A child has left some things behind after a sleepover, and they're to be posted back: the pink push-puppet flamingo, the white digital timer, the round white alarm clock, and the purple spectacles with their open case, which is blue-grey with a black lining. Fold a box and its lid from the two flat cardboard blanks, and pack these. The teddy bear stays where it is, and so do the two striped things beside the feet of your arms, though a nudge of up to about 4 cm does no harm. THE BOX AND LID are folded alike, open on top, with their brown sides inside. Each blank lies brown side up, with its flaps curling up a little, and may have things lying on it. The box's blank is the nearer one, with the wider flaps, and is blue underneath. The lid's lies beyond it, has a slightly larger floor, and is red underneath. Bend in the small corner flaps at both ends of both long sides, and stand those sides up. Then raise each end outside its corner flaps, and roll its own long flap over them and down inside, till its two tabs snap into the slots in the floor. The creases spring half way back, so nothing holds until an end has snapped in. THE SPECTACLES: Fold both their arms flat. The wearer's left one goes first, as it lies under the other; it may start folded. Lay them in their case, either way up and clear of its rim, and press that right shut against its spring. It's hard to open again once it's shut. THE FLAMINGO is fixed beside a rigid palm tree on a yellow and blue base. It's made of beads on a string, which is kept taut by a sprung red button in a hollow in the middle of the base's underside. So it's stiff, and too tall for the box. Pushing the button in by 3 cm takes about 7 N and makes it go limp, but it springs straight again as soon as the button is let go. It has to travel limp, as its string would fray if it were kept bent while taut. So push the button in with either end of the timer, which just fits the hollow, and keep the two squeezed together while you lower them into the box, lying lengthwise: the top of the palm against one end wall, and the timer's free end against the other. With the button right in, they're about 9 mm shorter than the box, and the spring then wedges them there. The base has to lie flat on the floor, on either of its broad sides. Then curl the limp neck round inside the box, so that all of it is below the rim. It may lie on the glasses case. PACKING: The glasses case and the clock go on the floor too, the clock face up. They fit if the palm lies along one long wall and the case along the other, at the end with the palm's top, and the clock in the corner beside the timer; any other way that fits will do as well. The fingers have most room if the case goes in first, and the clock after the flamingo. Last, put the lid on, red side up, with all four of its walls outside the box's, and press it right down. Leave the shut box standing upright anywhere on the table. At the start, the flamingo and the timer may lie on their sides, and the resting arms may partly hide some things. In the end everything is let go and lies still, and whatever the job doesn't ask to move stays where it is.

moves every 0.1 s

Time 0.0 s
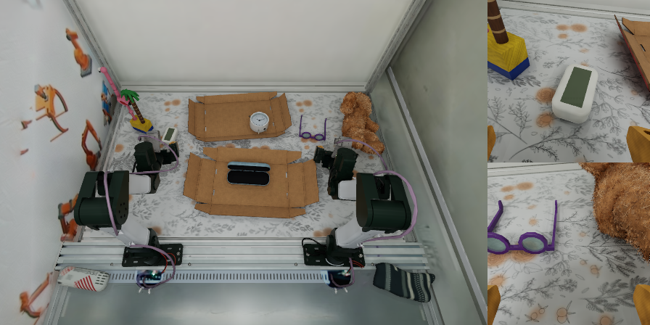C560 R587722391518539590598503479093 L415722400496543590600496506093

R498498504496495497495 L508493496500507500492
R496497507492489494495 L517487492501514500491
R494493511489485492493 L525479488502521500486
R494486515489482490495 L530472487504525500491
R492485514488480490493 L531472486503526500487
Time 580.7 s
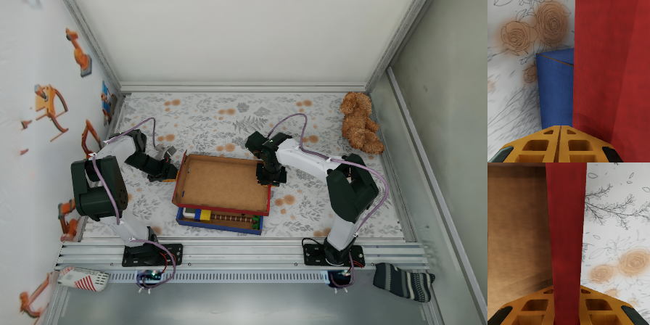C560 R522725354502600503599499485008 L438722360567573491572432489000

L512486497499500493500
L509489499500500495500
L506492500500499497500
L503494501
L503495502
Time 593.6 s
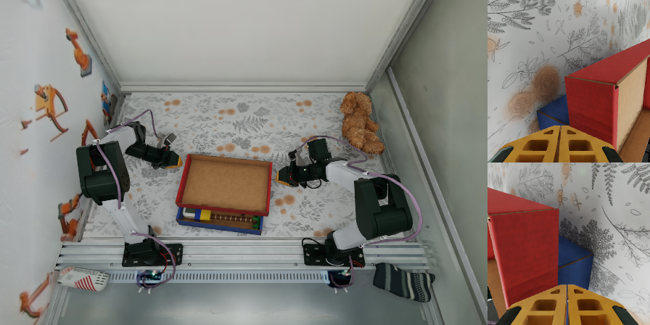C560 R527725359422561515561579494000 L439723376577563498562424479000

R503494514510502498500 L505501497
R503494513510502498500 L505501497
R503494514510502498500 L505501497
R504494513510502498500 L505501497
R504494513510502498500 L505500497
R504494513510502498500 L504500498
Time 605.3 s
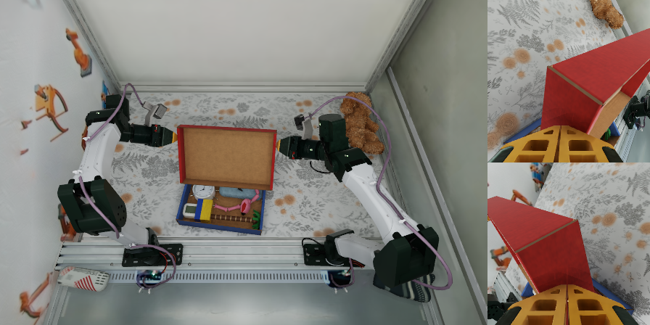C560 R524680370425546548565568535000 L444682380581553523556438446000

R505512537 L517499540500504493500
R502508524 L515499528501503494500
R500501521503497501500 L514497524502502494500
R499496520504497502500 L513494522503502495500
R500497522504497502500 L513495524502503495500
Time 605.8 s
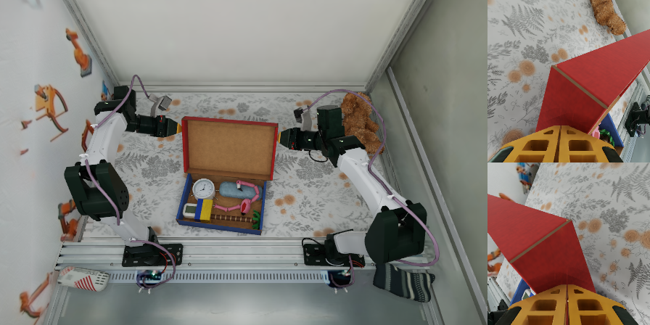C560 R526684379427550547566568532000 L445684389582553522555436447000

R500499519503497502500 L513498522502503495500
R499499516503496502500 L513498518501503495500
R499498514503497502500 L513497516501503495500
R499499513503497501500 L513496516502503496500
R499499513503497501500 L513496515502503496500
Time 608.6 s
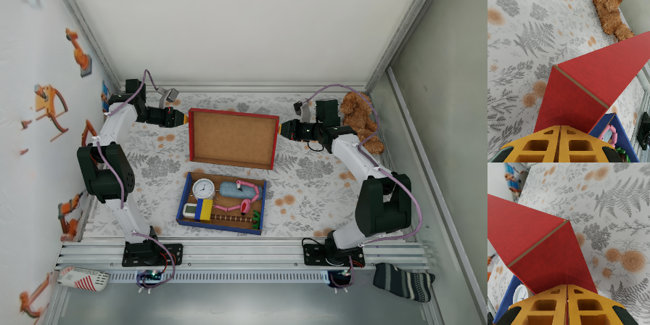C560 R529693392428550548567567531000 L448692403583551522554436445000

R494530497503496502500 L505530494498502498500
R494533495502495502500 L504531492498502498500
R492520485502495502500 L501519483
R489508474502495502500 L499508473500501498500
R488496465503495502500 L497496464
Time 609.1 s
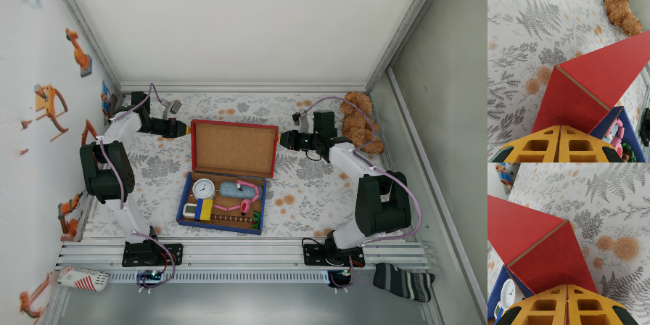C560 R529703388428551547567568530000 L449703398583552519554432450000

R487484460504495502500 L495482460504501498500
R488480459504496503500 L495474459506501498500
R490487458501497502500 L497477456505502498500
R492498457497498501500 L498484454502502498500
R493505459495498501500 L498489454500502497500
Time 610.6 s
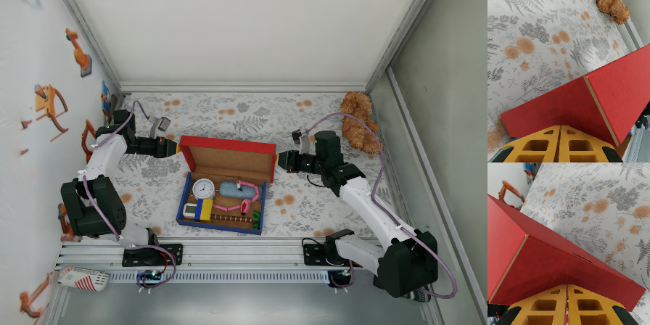C560 R524692363426546549565566536000 L444695376582552523555437446000

R497509486497499500500 L502494478498501497500
R497510489496498500500 L502496481498501496500
R498510491496498500500 L502497483498501496500
R498510492497498500500 L502497483498501496500
R497510492497498500500 L502496484498501497500
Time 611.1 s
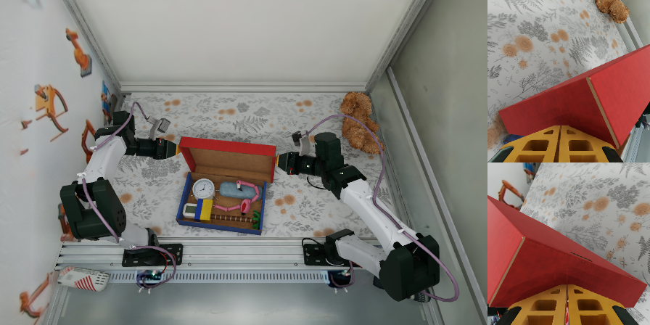C560 R524692362426547549566567535000 L444694375582552523555436446000

R497509492497498500500 L502496484499501497500
R497509492497498500500 L502495484499501497500
R497509492497498500500 L502496484498501497500
R496516480496498501500 L500496469498504499500
R494522468496497501500 L497496454497507501500
R495520470496497501500 L498496456497507501500
R496513474497498501500 L498498455496508503500
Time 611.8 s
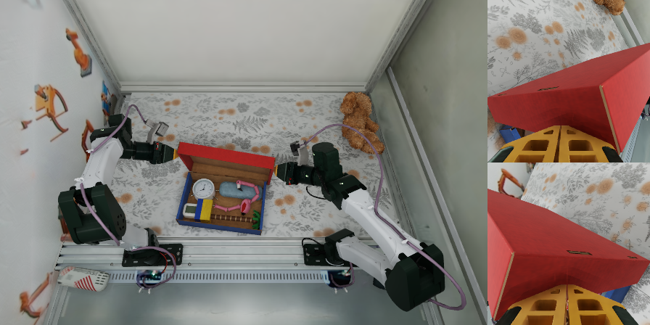C560 R523696355426548546565568534000 L443693369583552520553438443000

R497509478497500501500 L499502454494510504500
R495515468492499502500 L497509447489508504500
R494520462488499502500 L496514441484505504500
R494524460484499503500 L496519436481503503500
R495525461483500503500 L496521435479502503500
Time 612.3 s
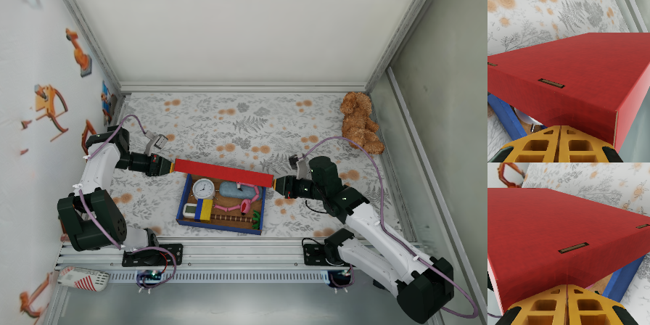C560 R521700342424551540564572528000 L441697356581557511553435445000

R497520473486501502500 L498515446482503501500
R497519481488501502500 L499516452482503501500
R498519487489502502500 L500518457482502501500
R498521487490501502500 L500520457481502501500
R498514491494501503500 L500514463484502501500
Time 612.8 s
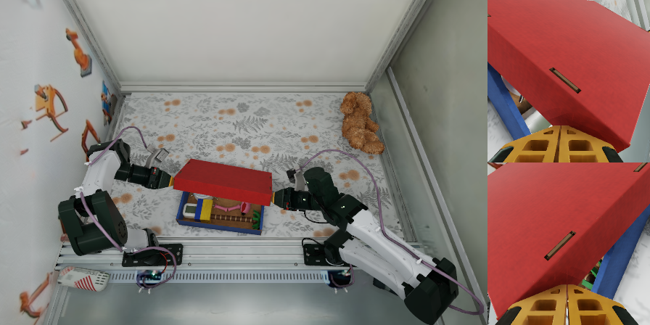C560 R520708333424557532563576515000 L440703347581559503553430453000

R497509493496501503500 L499511466485502501500
R496507494497500504500 L499511467486501501500
R496507495497500504500 L499512467485501501500
R497507496498500504500 L499512467485501501500
R496504496499500504500 L498510469486502502500
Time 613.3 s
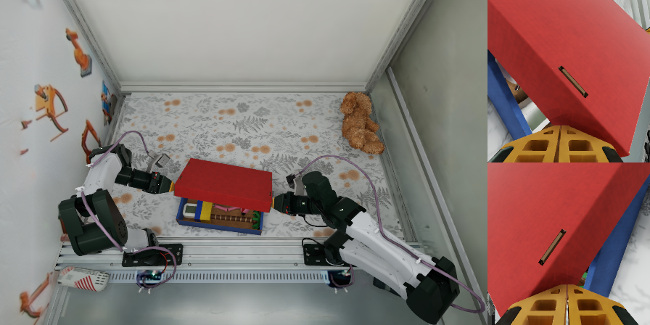C560 R520712330424559528563577508000 L440707344580559500554427457000

R495503496499499504500 L498510470486501502500
R495503497499499505500 L498510470486501502500
R495503499500500504500 L498510470486501501500
R495501499501499504500 L498507473487501501500
R495498501502499505500 L498505475488501501500
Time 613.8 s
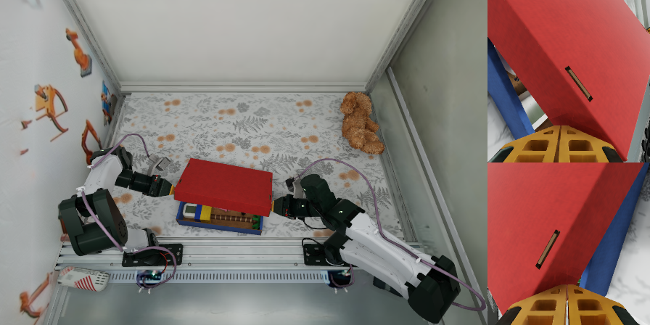C560 R520714328424560525563577505000 L440709342580560497554426460000

R496497503503500505500 L498504476489501501500
R496497503503500505500 L498504476489501501500
R496496504504500504500 L498504476489501501500
R496496504504499504500 L498504476489501501500
R496496504504499504500 L498504476489501501500
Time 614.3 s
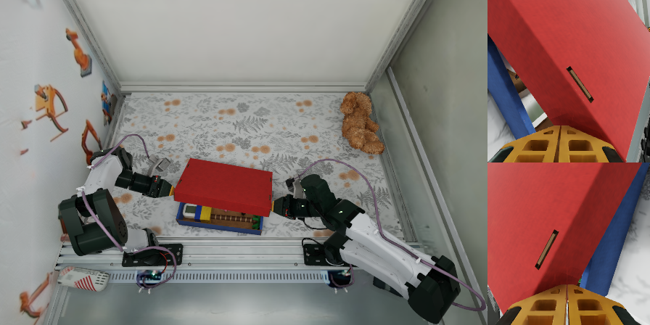C560 R519714328424560525563578505000 L439709341580561496555426461000

R496496504504499504500 L500502478490502500500
R496497504504499504500 L500500483493502500500
R496497504504500504500 L501498488495501500500
R496497504504500504500 L501497491496501499500
R497498504503500504500 L502497492496500499500
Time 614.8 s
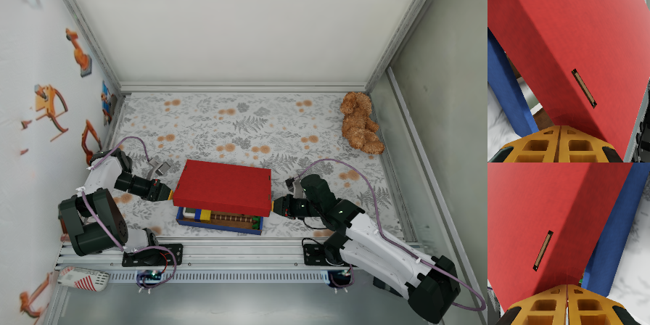C560 R519714328424559525562578505000 L439710338579561492555425464000

R497498504503499503500 L502497493497500499500
R497498503503499503500 L502497493497500498500
R497498503503499503500 L502497493497500498500
R497498503504500503500 L502497493497500499500
R497498504503500503500 L502496493497500499500
R497498504503500503500 L502496493497500499500
R497498504503500503500 L502496493497500498500
R497498504503500503500 L502496493497500498500
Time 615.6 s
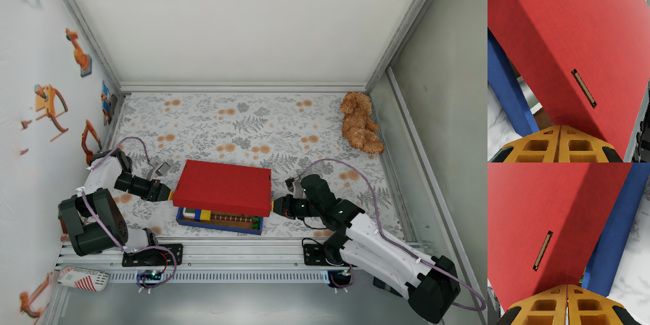C560 R519714328424559525562578505000 L439710338578562492555425464000

R497498504503500503500 L502496494497500498500
R497498503503500503500 L503496494497499498500
R498498503503500503500 L503496494497499498500
R498496503503500503500 L503496494497499498500
R498496503502500502500 L503496494497499498500
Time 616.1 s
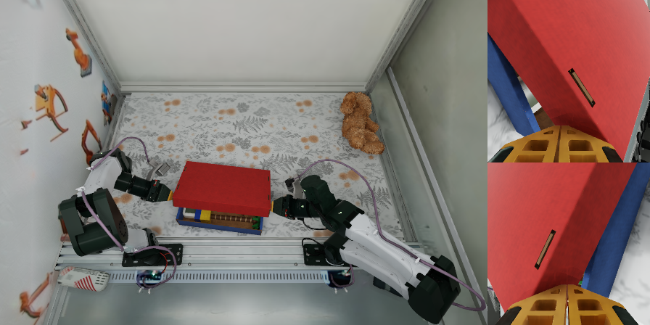C560 R519715328423558526562579506000 L438711337578562492556425464000

R498496503502500502500 L503496494497499498500
R498495503502500502500 L503496494497499498500
R497498498500498502500 L502501491495499498500
R496501493498496502500 L501506488493499499500
R495505487496494501500 L499511484491499499500
R494508483495493501500 L498513483491500500500
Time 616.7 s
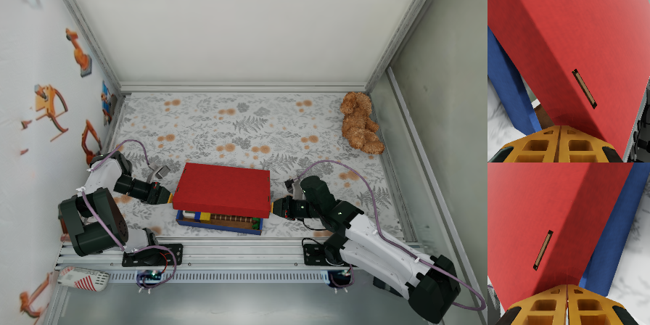C560 R519716327423559524562579506000 L438712335578561491556424467000

R494505485496494502500 L499510486493501499500
R495505485495494502500 L499509487494501499500
R495504486495495502500 L500508489494501499500
R495505486496494502500 L500508489494500499500
R495504487496495502500 L500506490495500499500
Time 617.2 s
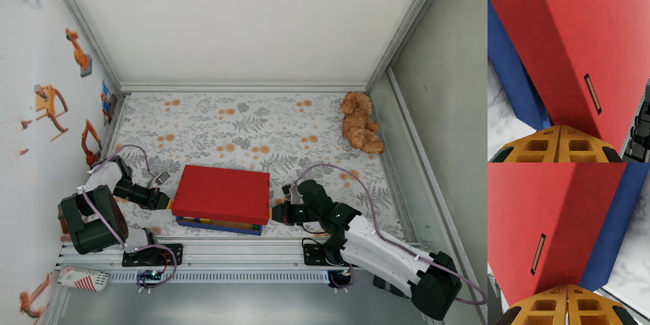C560 R518719322422560517561579505000 L437717331577562486557423472000

R494504490496496502500 L499506491494500499500
R493503492495497502500 L498506492494500499500
R493503494495498502500 L498507492493500499500
R493504495495499502500 L498506492493500499500
R494503497497499502500 L499504492494501498500
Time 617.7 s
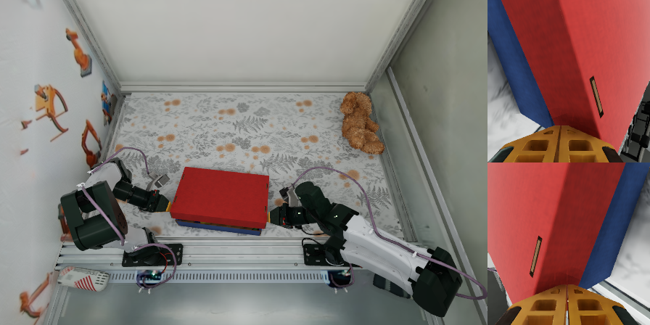C560 R516720320421560512560580502000 L436719330577562484558422475000

R495501498 L500501493495501498500
R496499500 L501500494496501498500
R497498500 L502499494496500498500
R497498501 L502498494496500498500
R497499500 L502498494496500498500
R497499501 L502498494496500498500
R497499501 L502498494496500498500
R497499501 L502498494496500498500
R498499501 L502498494496500498500
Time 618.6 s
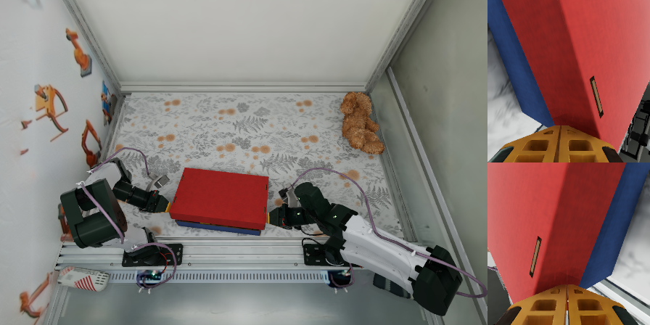C560 R516721319420559511560580501000 L435720330577562483558422476000

R498499501 L502498494496500498500
R498499501 L502497495497500498500
R498499501 L502497495497500499500
R498499501 L502497496497500499500
R498499501 L502497496497500499500
R498501498500499501500 L502499494497500499500
R498502496 L502501493496500499500
R497504495499499501500 L502503492496500499500
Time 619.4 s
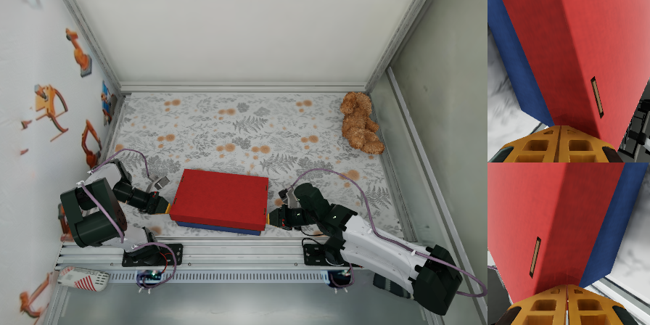C560 R516722318420560510560580501000 L435721329577561482557421477000

R498504495 L502504493496500499500
R498504497499501501500 L501504494497500499500
R497503498 L501504496
R497503499499501501500 L501504497498500500500
R497503501 L501505498
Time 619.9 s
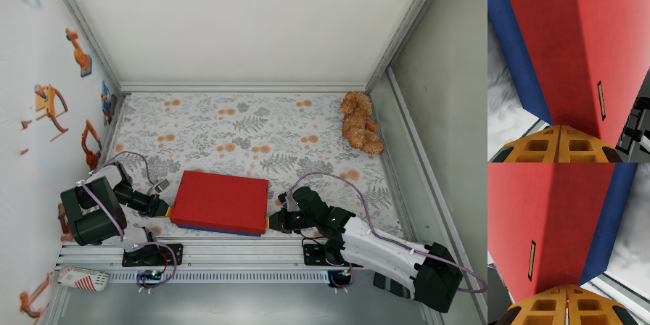C560 R516724316421560507560580498000 L435722326577560480557420480000

R497504501 L501507499
R497504502500500502500 L501508499498500500500
R497504502 L501509499
R496504503 L501509500498499500500
R496501503 L501507500
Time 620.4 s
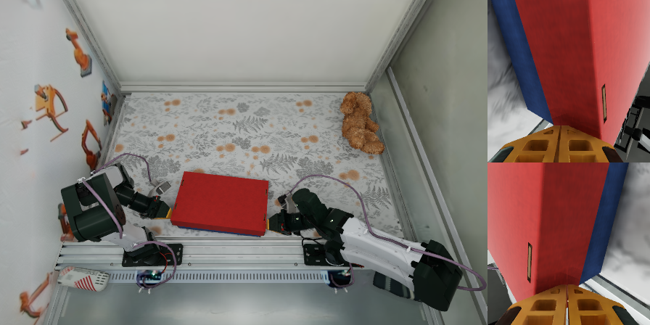C560 R516727315421561507561579497000 L435725326577560478557420481000

R496498503501500503500 L501505501
R496495503501500503500 L501503501
R496495504501500503500 L501502501
R496495504501500503500
R496495503501500503500
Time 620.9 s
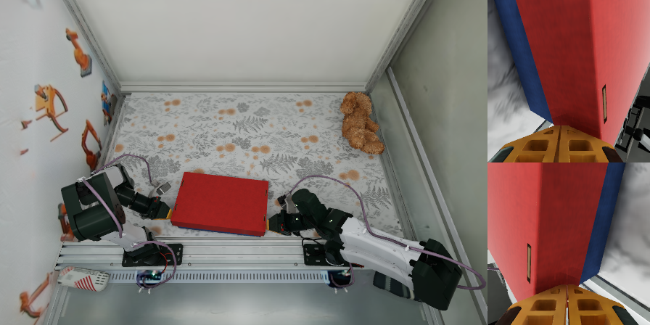C560 R516728315421561506561579497000 L435726326577560478557420481000

R496495503501500503500
R496495503502500503500
R496496505502500503500 L501505502
R496497506502500503500 L502509503
R497500506502499504500 L502512502499497499500
R497501505503499504500 L503512501499497499500
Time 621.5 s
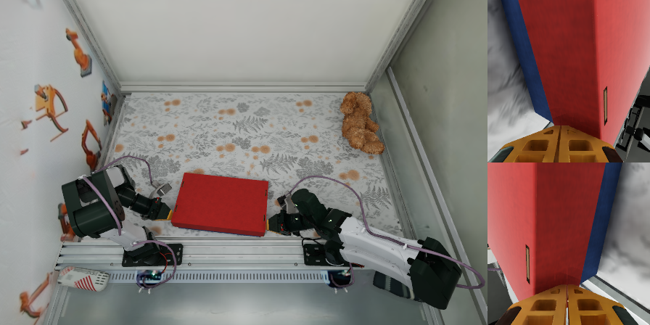C560 R516729315421561505560580495000 L435728325577560478557420481000

R496500505503499504500 L503508501499497499500
R496500505504499503500 L503507502499497499500
R496502505504499503500 L503507502499497499500
R496500505504499503500 L503505502499497499500
R495500505504499503500 L503506502499497499500
